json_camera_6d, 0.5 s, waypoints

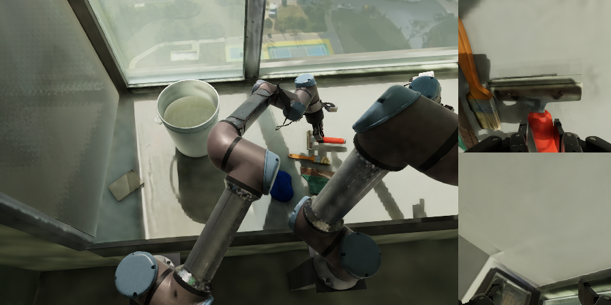R 747 -168 1033, 62 5 78, -68 -47 56, 87. L 420 -67 1261, 41 69 59, 29 -72 64, 33. Camera 1121, -2 -48 -88
{"right": {"position": [0.747, -0.168, 1.033], "rotation": [-0.398, 0.879, 0.261, -0.677, -0.474, 0.563], "gripper": 0.087}, "left": {"position": [0.420, -0.067, 1.261], "rotation": [-0.862, 0.090, 0.498, 0.292, -0.715, 0.635], "gripper": 0.033}}

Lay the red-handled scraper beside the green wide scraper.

{"right": {"position": [0.748, -0.167, 1.033], "rotation": [-0.400, 0.878, 0.262, -0.676, -0.476, 0.563], "gripper": 0.088}, "left": {"position": [0.420, -0.064, 1.271], "rotation": [-0.861, 0.092, 0.501, 0.293, -0.715, 0.635], "gripper": 0.059}}
